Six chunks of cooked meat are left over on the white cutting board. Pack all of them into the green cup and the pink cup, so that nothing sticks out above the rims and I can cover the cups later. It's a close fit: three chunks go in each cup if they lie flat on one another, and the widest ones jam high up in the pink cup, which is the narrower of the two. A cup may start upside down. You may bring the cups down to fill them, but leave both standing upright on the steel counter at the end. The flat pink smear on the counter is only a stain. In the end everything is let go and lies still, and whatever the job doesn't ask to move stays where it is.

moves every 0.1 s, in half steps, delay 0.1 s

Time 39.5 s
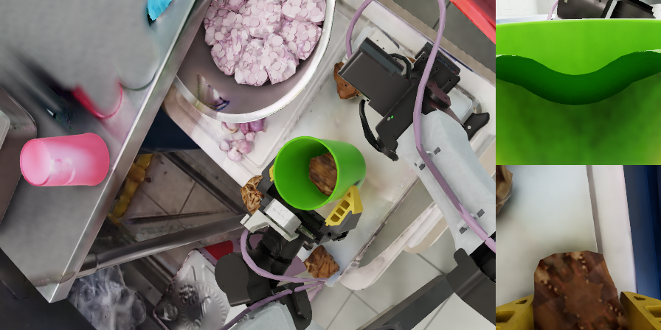C622 R430731268475594524568499573054 L407704236553501585585496447088

R493348461496448504490
R483330445496418510490
R481328435493406513490
R484336430492404512490
R482350423493408510490
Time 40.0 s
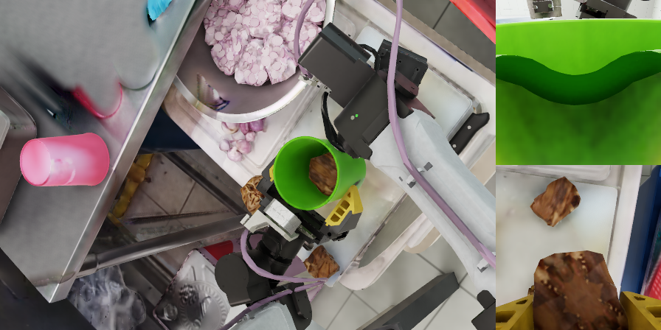C622 R424702263465593513535501594054 L407704236553501585585496447088

R476366420493412510490
R462402401490416505490
R451430380487418502490
R436448360490424502490
R431452358492430506490
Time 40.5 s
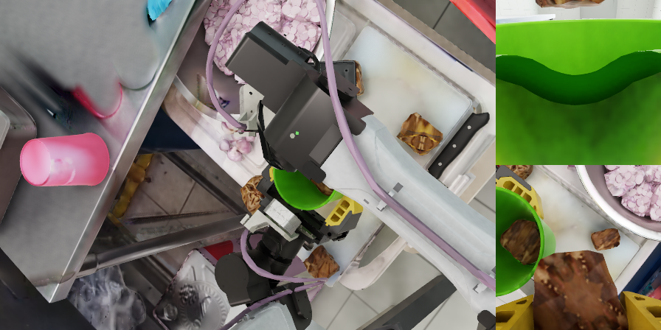C622 R411679248458590493482499598054 L407704236553501585585496447088

R446462391493448507490
R464470428493464507490
R483490465496482504490
R491502492499492507490
R494524495499494504490
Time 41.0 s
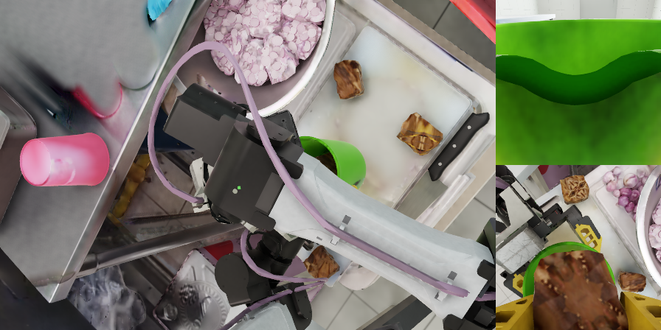C622 R403676238459590485465499594054 L407704236553501585585496447088

R493538496502496504490
R497526494503496508490
R501508493505496513490
R501490493505496515490
R504490493505496513490
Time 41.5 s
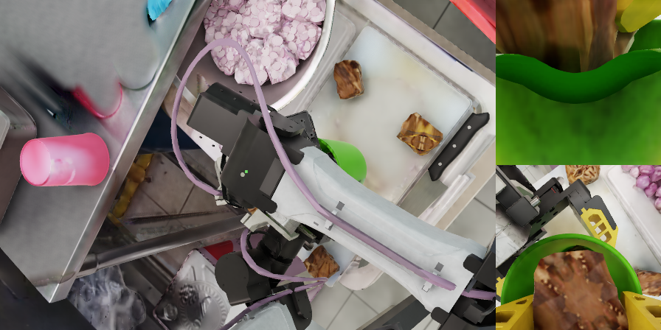C622 R405689237464592482464504593054 L407704235553502585585495447088

R501488493503496511490 L500496500
R501486493502498510490 L500496500
R503484494500498508490 L500494500
R503484494500498508490 L500494500
R503484494502498507490 L500494500
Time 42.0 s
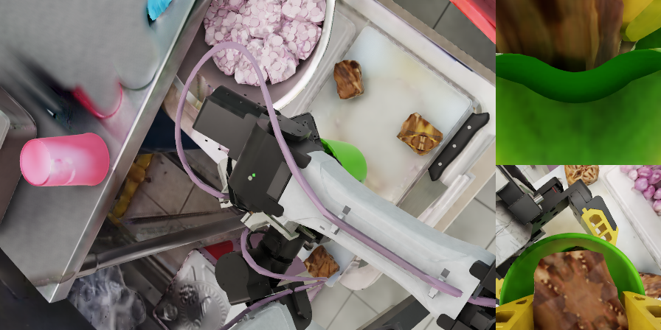C622 R404689237463591483464502593054 L407704235553502585585494447088

R503484494502498507490 L500494500
R503484494500498506490 L500494500
R501486496
R501490496
R500494497
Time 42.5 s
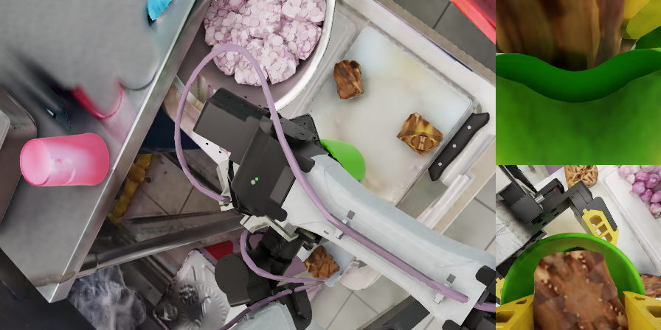C622 R405688236461591484463501593054 L407703236553500585585496447088

R500496497
R500496497
R500496497
R501496499
hold
L500504500
L500504500
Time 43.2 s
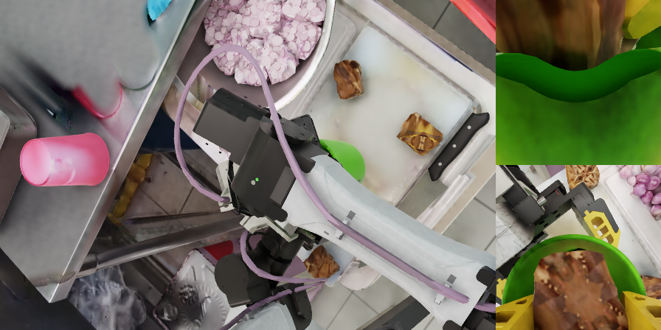C622 R405688236460590483463501593054 L407703235553500585585497447088

R501498499500500500514 L500504500
R501498499500500500512 L500506500
R500498500500500500511 L500506500
hold
R500504503
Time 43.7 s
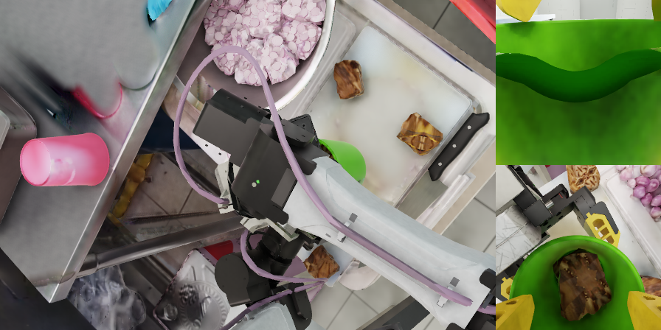C622 R405687236460590483463501593065 L407704235553501585585496447088

R499504501
R504482498
R510458498498500496500
R543446504500496497500 L476522491481496496490
R578456510500494497500 L450544483463492493490
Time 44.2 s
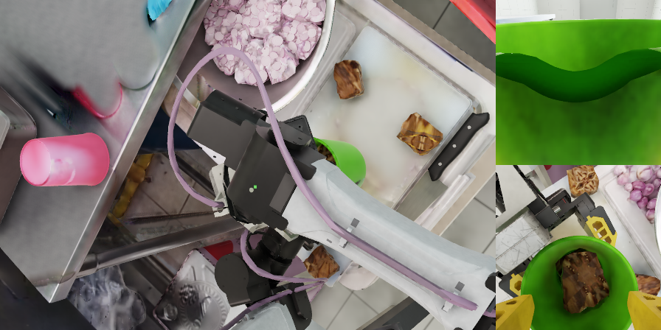C622 R405678236456589485462497592065 L407704235554502584584495447088

R606490512495498490500 L399518482465478497490
R615492512496502493500 L364488487473466502490
R575496505 L345466486479452505490
R535508498500496503500 L347462482480446503490
R464542494502498504500 L352466471480434495490
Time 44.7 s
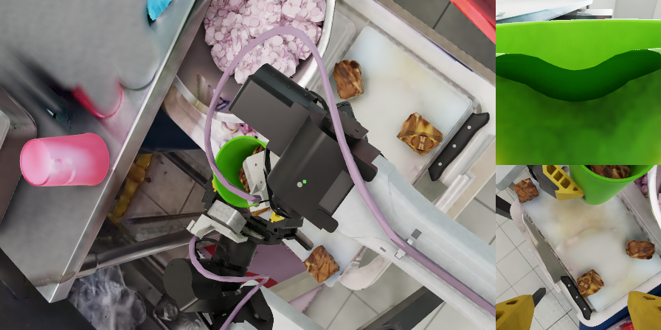C622 R423675239458590485464499593065 L379696234528511595596497473088

R412570491500500506500 L349460465483420489490
R374590483502498504500 L351452454487414488490
R355608482500500503500 L353442446491412489490
R352626482498500496500 L354434431494412492490
R358632482500502494500 L357432418497412494490
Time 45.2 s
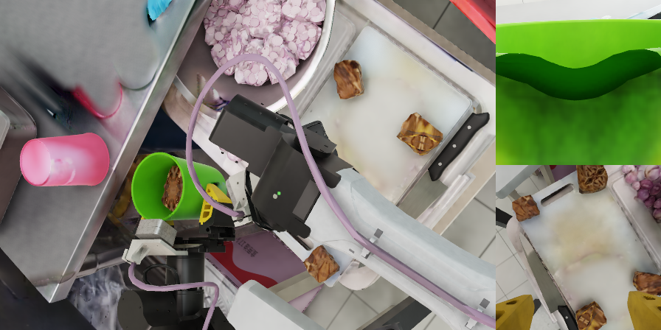C622 R402692231459589480457501590065 L348683224473516595596496528088

R361626482501502493500 L370436399498412496490
R361614482503502497500 L382440386500412497490
R362600486504502501500 L402450383501418499490
R369598487504502501500 L417456384503424500490
R395584492504502501500 L438464406503440503490
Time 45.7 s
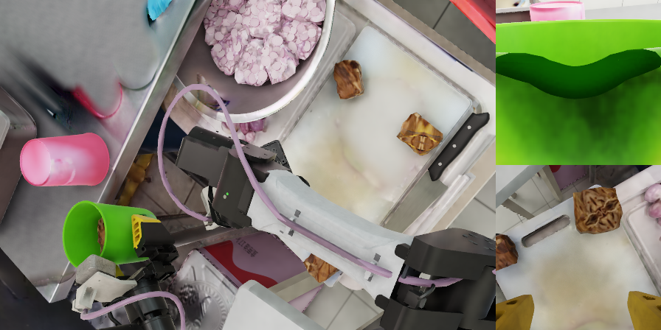C622 R379711225462590478454503589065 L330675206433517572573497568088

R418572494 L452468425503454503490
R456550500 L472470454504472504490
R477534504504504496500 L484470474504482504490
R493526507504504496500 L491470486506490505490
R497528506503504494500 L495468490506492505490
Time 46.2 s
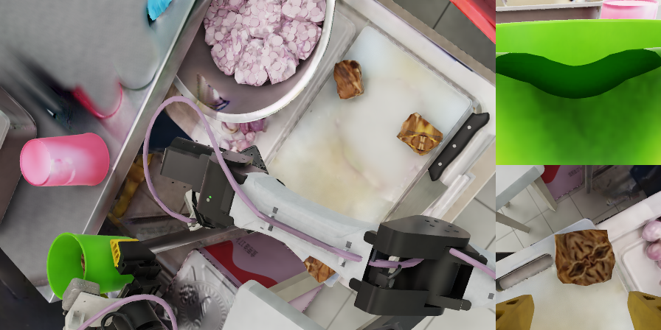C622 R369716224459589478453500588065 L324675198422519559560497580088

R499534504501504493500 L496466493506494508490
R499534504503504494500 L496466493506494508490
R499532504503504494500 L497468494504496507490
R497526503503502494500 L497478497503498506490
R497518500 L499488499
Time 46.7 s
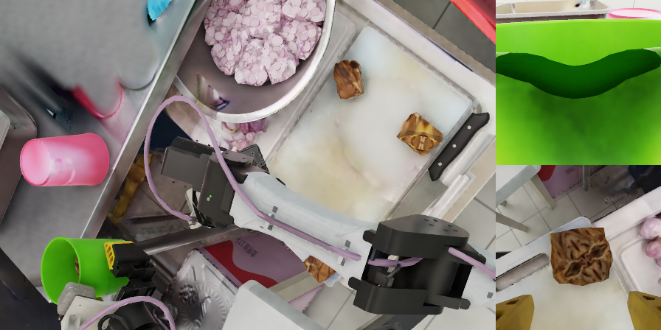C622 R369719224461590480455500589065 L324671197420516558558497581088

R499510499
R499494499
R497484500
R499484501
R499484501
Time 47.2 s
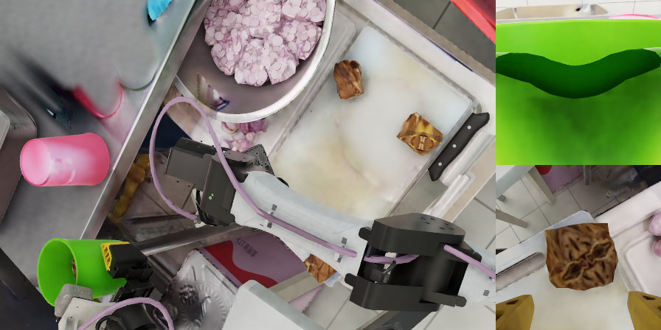C622 R369722224463591480455501589065 L324671197420516558558497581088

R501490499
R501492499
R501492499
R501492499
R500492500
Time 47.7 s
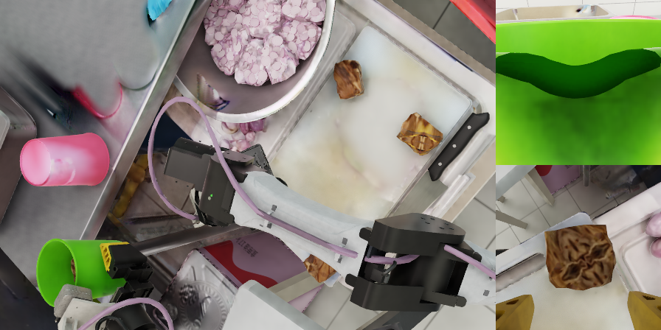C622 R369721224463591480455501589065 L324671197420515558558497582088

R500492500
R500492500
R498500493499494499518
R498510487497490494518
R480520486499486499510
R467552483499484499500
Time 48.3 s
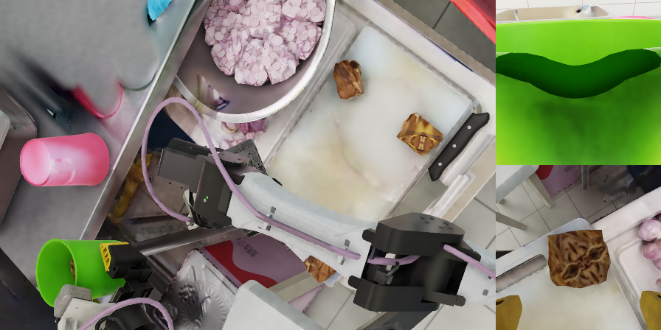C622 R365716225458589481453496588083 L324671197420515558558497582088

R474584481496486493500
R482594481494488492500
R495590482494492489500
R494578486494494495500
R495572487494496495500
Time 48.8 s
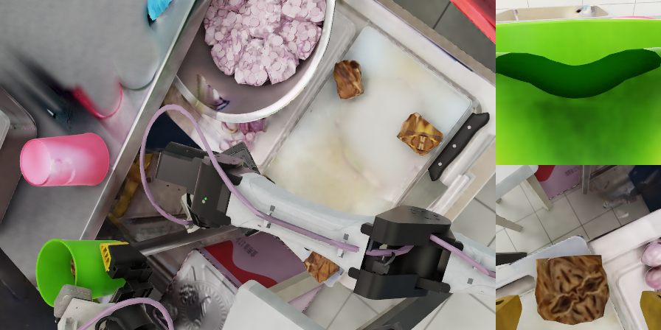C622 R363728222463590479449499586083 L324671197420515558558497582088

R498562487494496495500
R491524492
R490518493
R494518492
R497520492
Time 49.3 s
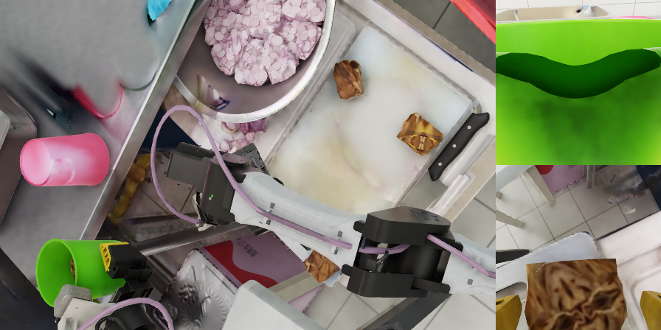C622 R362731222463591479449499586083 L324671197420515558558497582088

R497520492
R498520493
R500520492
R501520493
R501516496
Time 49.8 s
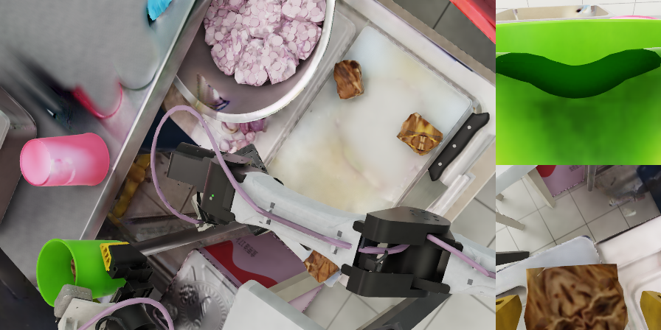C622 R362732221463590477448500585083 L324671197420515558558497581088

R501512499
R501512501
R501512501
R501510501
R503508500
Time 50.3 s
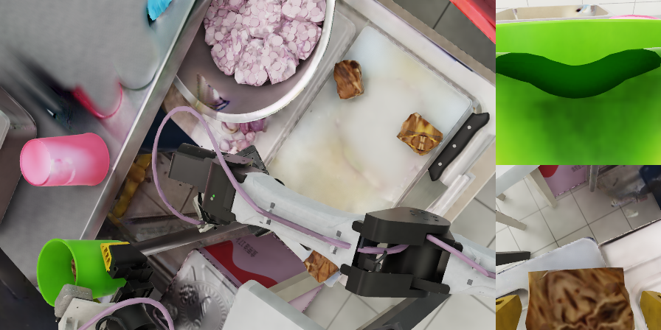C622 R362733221463590476447501585083 L324671197420515558558497581088

hold
R501496501
R501494501
R501496501
R500494503
R499494501
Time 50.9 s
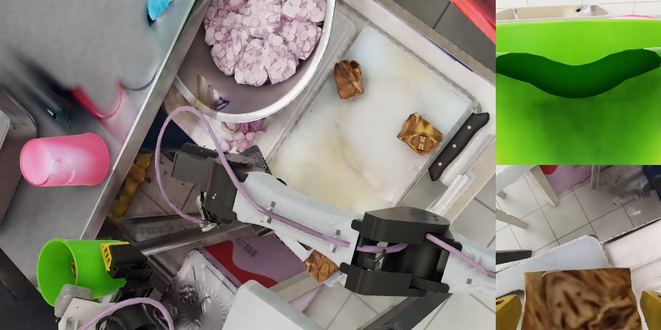C622 R362735221465590476447502585083 L324671197420515558558497581088

R499490501
R499490501
R499490501501500501460
R499490501501500501460
R499492501501500501460
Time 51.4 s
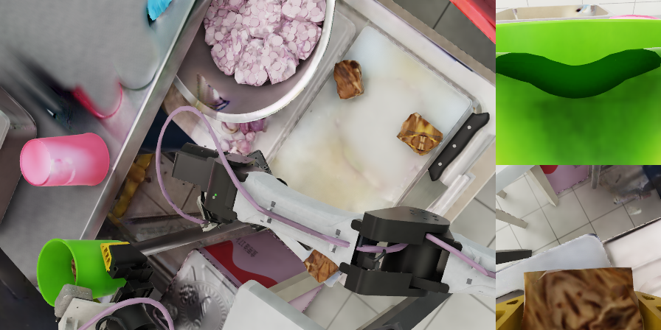C622 R362735221465590476447502585060 L324671197420515558558497581088

R499492501501500501460
R499492501501500501460
R499492501501500501460
R514470505500500500490
R531448510498498496490
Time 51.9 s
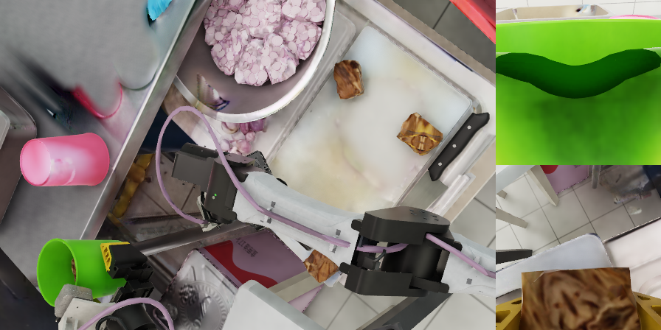C622 R363734221465590476447502585059 L324671197420515558558497581088

R545410523500500500490 L502500504500502500490
R550370531500502506490 L506500508501506501490
R571338539502508510490 L528500540501526501490
R590330538500512511490 L549500571502548504490
R620348527496512502490 L575500604503568508490
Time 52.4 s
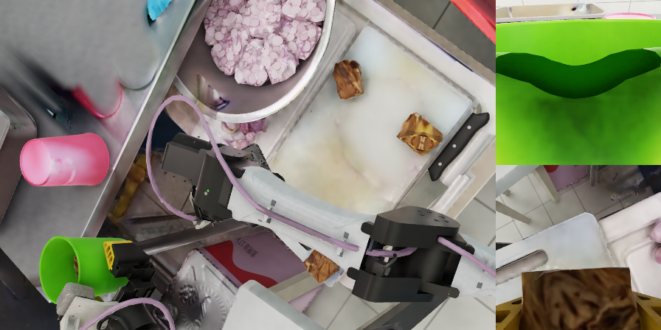C622 R375711227463590478451501587059 L327672202427515567567496574088

R629366520493512496490 L593502626505584513490
R631378516490512493490 L614518627503592511490
R635386511488512489490 L628532618503594514490
R618386515493512496490 L642546598503594514490
R602382520494512503490 L650554580503594514490
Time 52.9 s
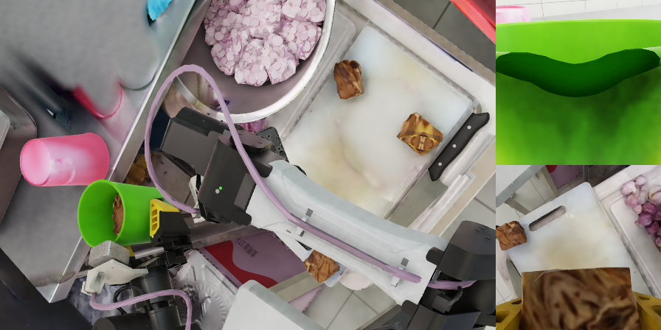C622 R397686233462590481460502592059 L348681224474514595596496527088

R568404515497508509490 L650556562506590514490
R544430506497504509490 L651556549509586514490
R527466495 L648550541510580515490
R514486488 L645546535515574517490
R507494490 L645526524522562512490
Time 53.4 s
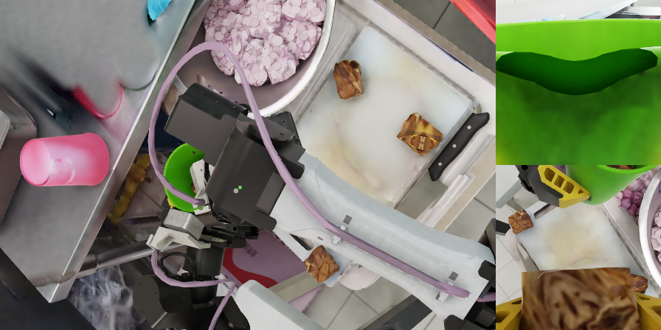C622 R404675236458589484463500593059 L376696234524511597597498476088

R504496493 L648512515527552503490
R503494494 L642510507523544496490
R503494494 L630510507518536492490
R501494493 L601514504511526491490
R501496496 L575518502504518490490
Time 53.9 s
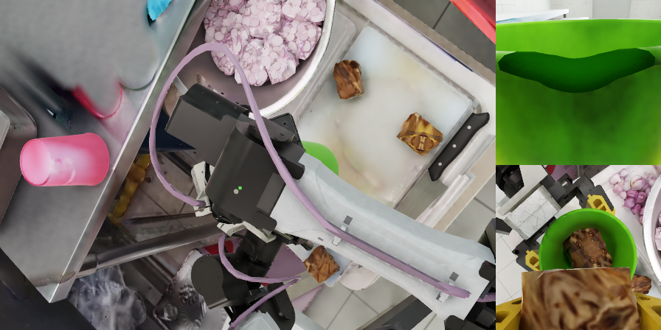C622 R404675236458589482463501593059 L403703235551504586586497449088

R497500500501500501490 L535506503503506494490
R493506504504502501490 L511498505
R492526506506502503490 L499494504
R489546509507502501490 L497500503
R492552509506502500490 L497504503
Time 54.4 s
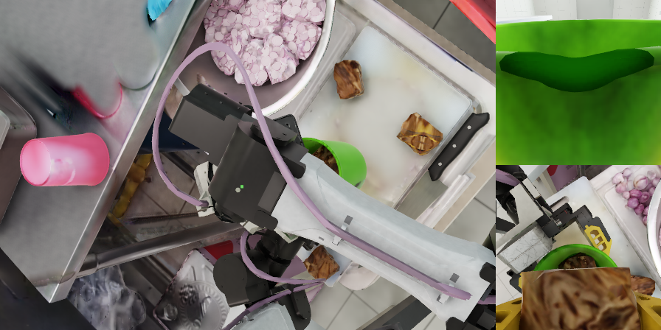C622 R405679235460589480462503593059 L408703235555500584584498445088

R489548509507502501490 L500506503
R492536509507502501490 L499506501
R495528506507502501490 L499506501
R493510507509502503490 L500506500
R493504507509502503490 L503506500
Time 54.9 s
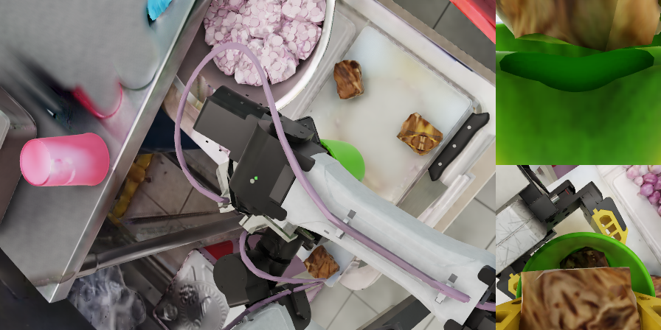C622 R406687235461590480462505593059 L407703235553501585585497447088

R493500507509502503490 L503506500
R496502507507502501490 L501506499
R499502507507502498490
R500502506507502498490
R500502506
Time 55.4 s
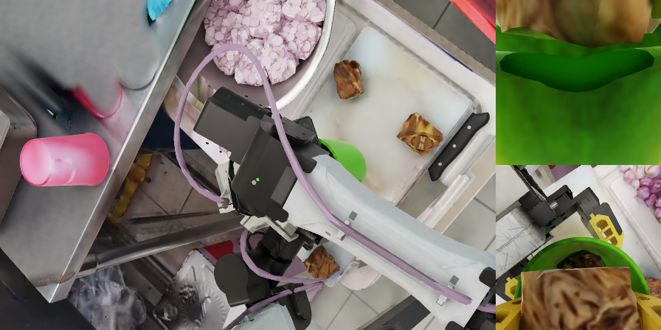C622 R405687235460590481462503593059 L407703235554501584584496447088

R499502504
hold
hold
hold
hold
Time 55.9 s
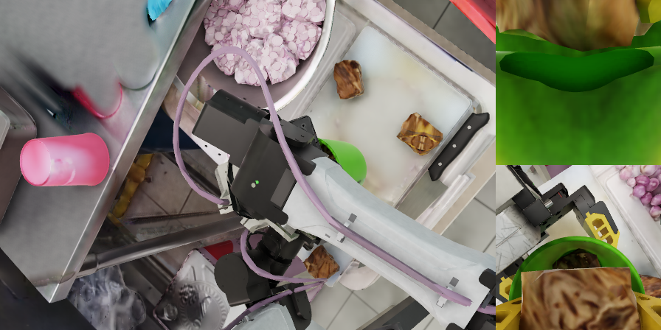C622 R405687236460590484463500593059 L407704235554501584584496447088

hold
hold
R501500499499500501514
R501500499499500501514
R500500500499500501512
hold
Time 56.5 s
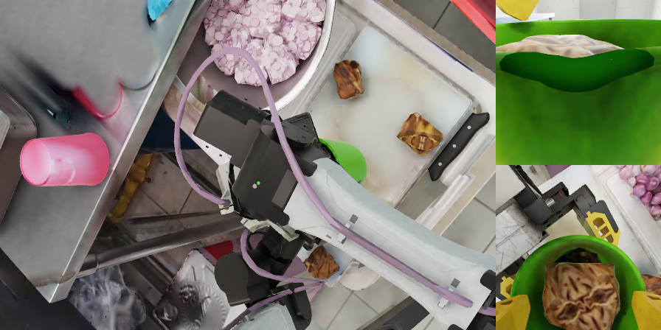C622 R405686236460590484463500593071 L407705235554502584584494447088

L501492501
L501492501
R506482497496500496500 L499492501
R513462493496500493500 L499492501
R537442499496500496500 L499492501
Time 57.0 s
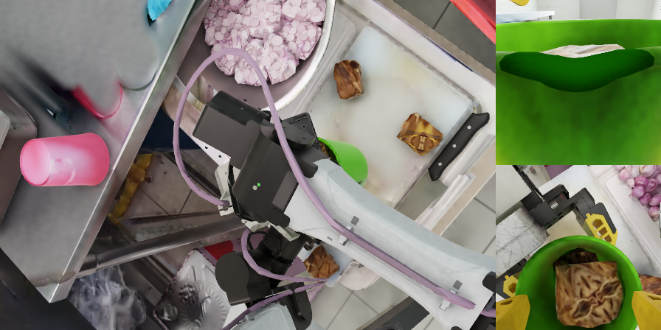C622 R405682235458590485463499593071 L407705235553502584584494447088

R562450504494500497500 L501492501
R594478517492512509500 L486496506496492499490
R613480532495526528500 L472498509489484495490
R632492526494538536500 L435480516486460495490
R622494525498544540500 L402464523483440495490
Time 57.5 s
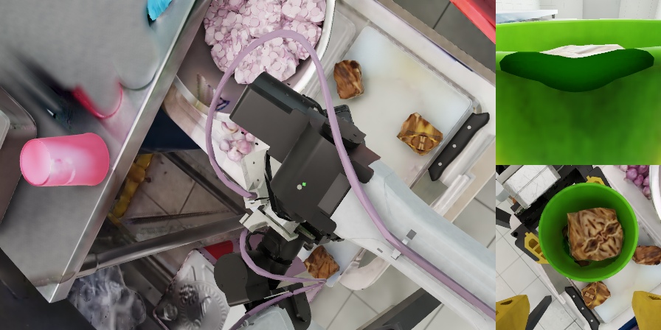C622 R429678239449585489480500598071 L404702236546504589589493455088

R588506520497538533500 L369424531492424500490
R564516519495532523500 L351398538499416501490
R522510518496516516500 L342406546497414500490
R500506511497506509500 L337422553494412497490
R487498507499500507500 L336440560491414495490
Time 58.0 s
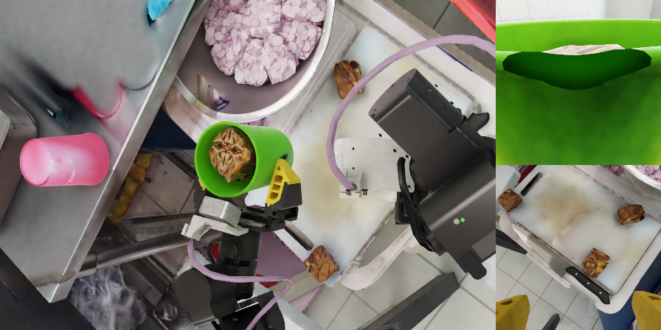C622 R442679241439579498497500600071 L378681244499500600600498501088

R490502505 L339444563494416495490
R492502503 L346442567497422497490
R494504503 L353438565501426499490
R496506502 L363438564504436501490
R497506500 L369442561506444503490
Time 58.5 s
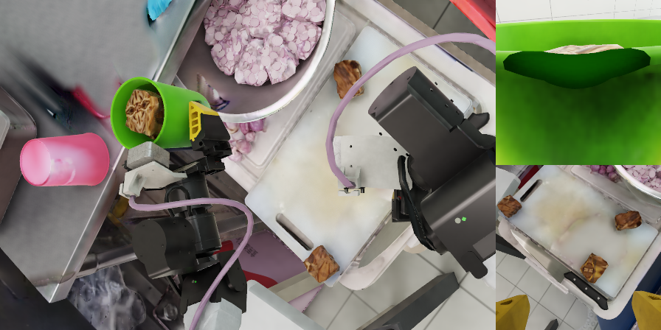C622 R441679241437578498496500600071 L353673258459505591591497541088

R499506501 L370458553506452503490
R499506501 L371472546506458503490
R499504501 L372482539507462501490
L377486538507464501490
L396486534509472503490
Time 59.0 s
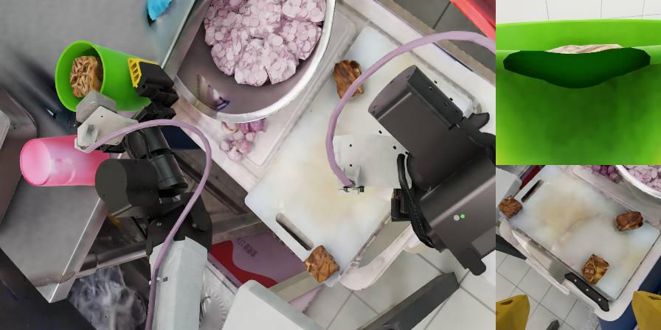C622 R440679241437578497496501600071 L330672269437505578578498563088

L416484531510478504490
L441490519511484505490
L458494513513488507490
L473500508511492505490
L482500505511496505490
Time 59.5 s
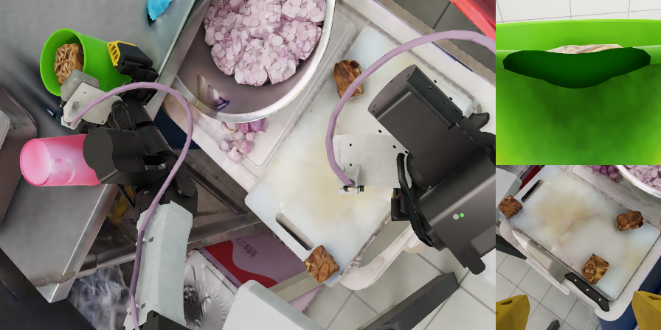C622 R440680241437578497496501600071 L320678274430506572572499570088

L484502502510496504490
L487510502507498504490
L489510500506498503490
L489508498
L490508496
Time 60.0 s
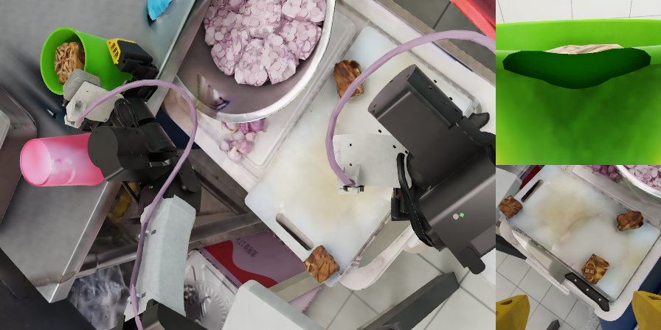C622 R440680241437578497496501600071 L319678274430503572572498570088

L490508496
L491508497
L491508497
L493508499
L494508500
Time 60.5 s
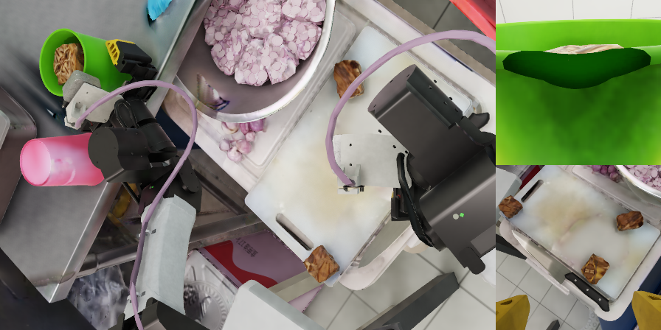C622 R440680241437578497496501600071 L318678274430501571571497570088

L497508500
L500508500
L500506500
L500506500
L500506500
L500506500
L500506500
L500506500
L500506500
L500506500
L500506500499500499514
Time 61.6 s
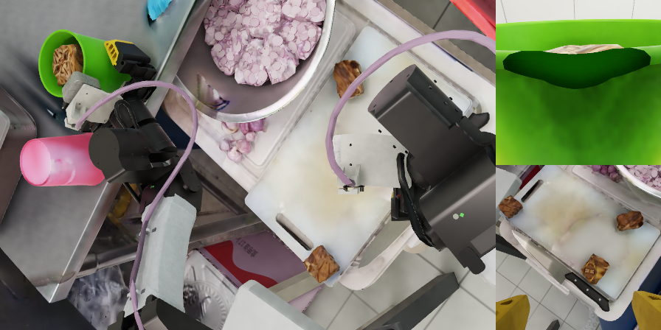C622 R440680241437578497496501600071 L318678274430501571571497570088

L500506500499500499507
L500506500499500499506
L500506500
L500506500
L500506500
L508502491
L516498483496498499500
L533488465
